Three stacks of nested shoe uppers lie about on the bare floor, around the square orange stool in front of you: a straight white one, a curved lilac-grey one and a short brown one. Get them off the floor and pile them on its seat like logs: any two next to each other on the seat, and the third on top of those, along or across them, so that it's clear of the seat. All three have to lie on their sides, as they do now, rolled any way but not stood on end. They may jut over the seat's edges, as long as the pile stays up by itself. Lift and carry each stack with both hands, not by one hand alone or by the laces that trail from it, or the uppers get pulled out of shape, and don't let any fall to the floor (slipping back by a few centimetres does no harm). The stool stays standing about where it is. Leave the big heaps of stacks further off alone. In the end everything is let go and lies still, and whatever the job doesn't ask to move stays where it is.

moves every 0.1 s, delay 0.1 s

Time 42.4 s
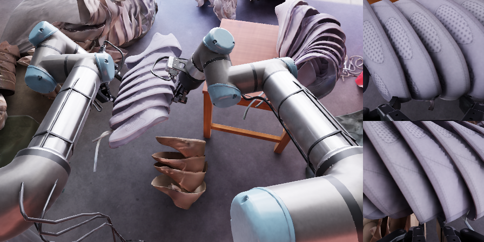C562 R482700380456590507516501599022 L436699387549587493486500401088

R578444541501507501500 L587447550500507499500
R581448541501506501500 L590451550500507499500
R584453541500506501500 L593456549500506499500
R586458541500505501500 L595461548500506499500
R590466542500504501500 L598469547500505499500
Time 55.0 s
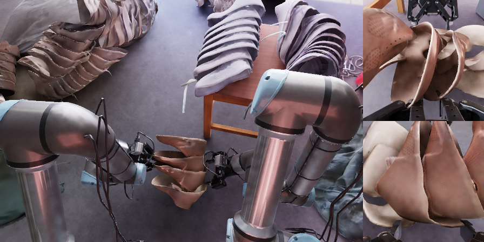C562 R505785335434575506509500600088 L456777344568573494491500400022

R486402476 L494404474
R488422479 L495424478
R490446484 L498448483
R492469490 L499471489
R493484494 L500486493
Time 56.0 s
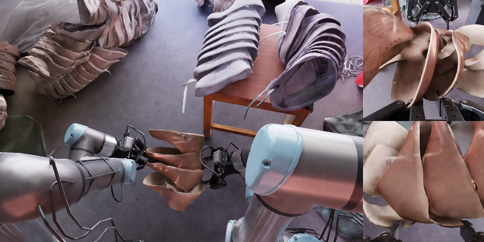C562 R502759328434575506509501600088 L454751338568573494491500400023

R496498500 L503500498
R496498500 L503500498
R496498500 L503500498
R496498500 L503500498
R496498500 L503500498
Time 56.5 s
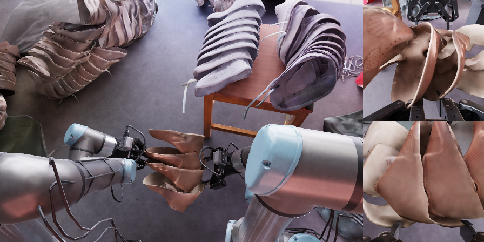C562 R502759328434575506509501600088 L454751338568573494491500400023

R496498500 L503500499
R496498500 L503500499
R496498500 L503500498
R496498500 L503500498
R496498501 L503500499
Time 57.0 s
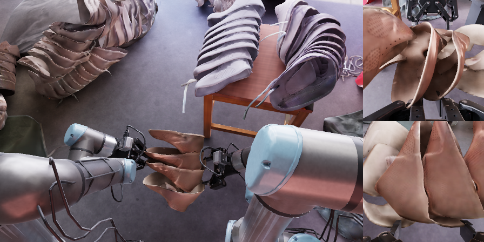C562 R502759328434575505509501600088 L454751338568573494491500400023

R496498501 L503500499
R496472494 L503474492
R495446487 L502448485
R495421481 L503424479
R496405477 L503408475
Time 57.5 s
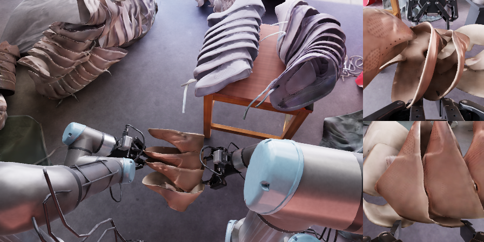C562 R502754327434575505509501600088 L454745337568573494491500400023

R498397475 L505399473
R500392474 L507395472
R502390474 L510393473
R505389474 L512392474
R510389476 L516393476
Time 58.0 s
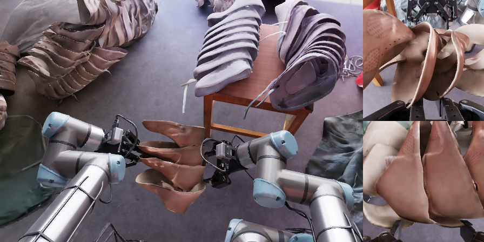C562 R503724321434575505509501600088 L455715330568573494491500400023

R513389478501501500500 L519394479500501498500
R517389482500501499500 L524396483
R520390486500502498500 L527397487499502497500
R526391491500502497500 L532400493499503496500
R530392496500502497500 L536401498499503495500
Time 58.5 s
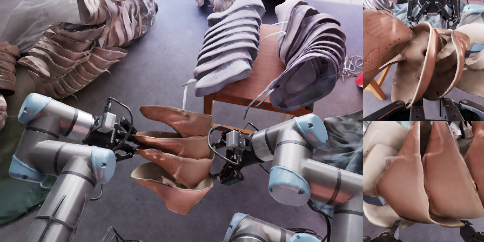C562 R508691315435576506510501599088 L460684325568573494491500400023

R536395504500503496500 L543405507499504494500
R542398510500503495500 L548409514499504494500
R548404520500503495500 L554415524498504494500
R552408528500504495500 L559420532498504493500
R558416538500504494500 L565429543498504493500
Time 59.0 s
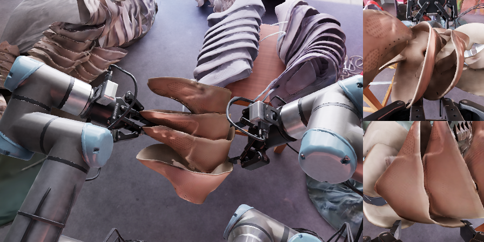C562 R520660316439579507513501599088 L472655328572569491488500401023

R562423547499504494500 L569436551498504493500
R564433556499504494500 L571446561498505493500
R566441563499504494500 L573454568499505493500
R566452570499504494500 L574464574499505493500
R566460574499504494500 L574472579499505493500
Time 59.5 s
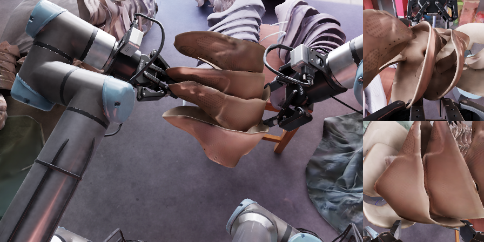C562 R539638330445583509517501598088 L491636344576564487484500401023

R565470579499504494500 L573481582499505493500
R565477582500503494500 L572488585499504493500
R563486584500503495500 L571496587499504494500
R562492586500502495500 L569502588499504494500
R560501588500502496500 L567509589499503495500
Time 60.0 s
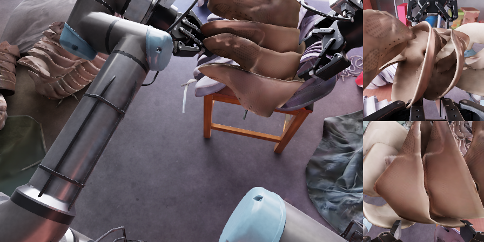C562 R560629353451586510521500598088 L513630369579558483480500402023

R558508589500502497500 L566515590499503496500
R556518589 L564523589499502497500
R555526589 L562530588499502497500
R550535582 L556538580
R545542576 L550545573
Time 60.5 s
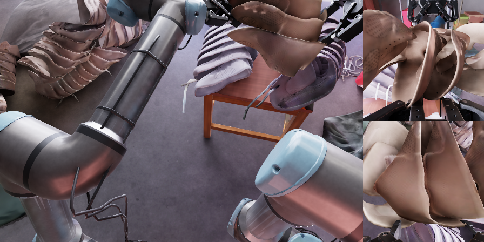C562 R578631379454588511523500597088 L532635396581555481477500403023

R534545560 L540547557
R526545547 L531547544
R516541532 L522542529
R509536521 L515537518
R504526512 L510527510
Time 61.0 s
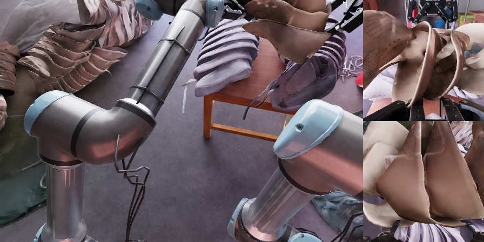C562 R590644396454588511524500597088 L543648412582554481477500403023

R501517507 L507517504
R499510504 L505511501
R498506502 L504506500
R498504502 L504505499
R498503502 L504504499
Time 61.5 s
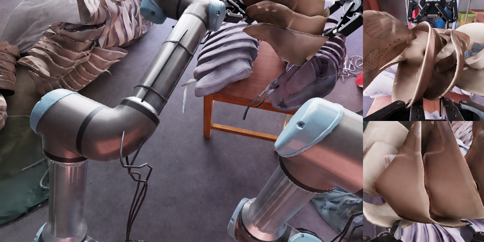C562 R591649398454588511524500597088 L544652414582554481477500403023

R498502501 L503504499
R498501501 L503504499
R499501501 L503504499
R499501501 L503503499
R499501501 L503503499
R499501501 L503503499
R498501501 L503503499
R498501501 L503503499
R499501501 L503503499
R499501501 L503503499
R499501501 L503503499
R501501501 L499503500
R504501500 L495503500
R508500499 L488503502
R513500498 L482503503
R520496494 L473501504
R525493490 L467498504
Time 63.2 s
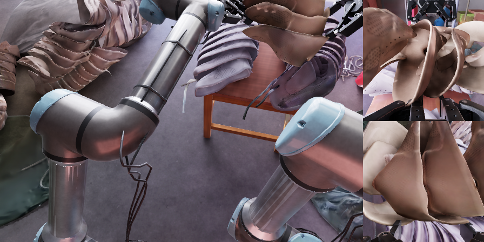C562 R592649397454588511523500597088 L543653415582554480476500403023

R527482478 L460490494
R527473468 L455484484
R525465461 L453479475
R523460456 L453475470
R520462459 L458477470
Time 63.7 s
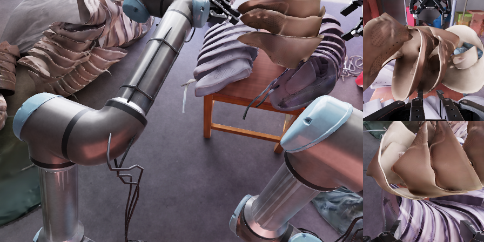C562 R599643390454588511523500597088 L531650412582554480476500403022

R518466463 L463478473
R513476474 L474485480
R508484483 L483490487
R505491491 L490495493
R503496495 L495498497
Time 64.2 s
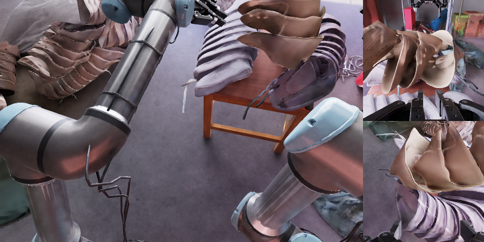C562 R604634380454588511523500597088 L521644405582554480476500403022

R502498498 L497499499
L498500500
hold
hold
hold
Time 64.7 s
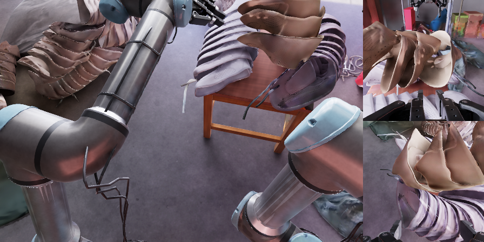C562 R604633379454588511523500597088 L520643405582554480476500403022

hold
hold
hold
hold
hold
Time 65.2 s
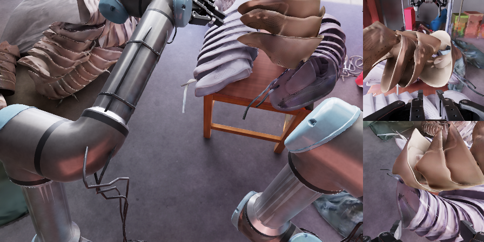C562 R604633379454588511523500597088 L520644405582554480476500403022

hold
hold
hold
hold
hold
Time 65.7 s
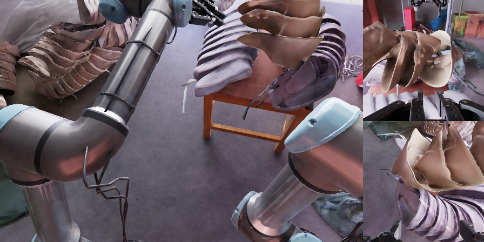C562 R604633380454588511523500597088 L520644405582554480476500403022

hold
hold
hold
hold
hold
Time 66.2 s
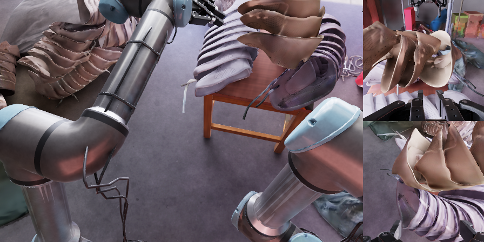C562 R604633380454588511523500597088 L520643405582554480476500403022

done
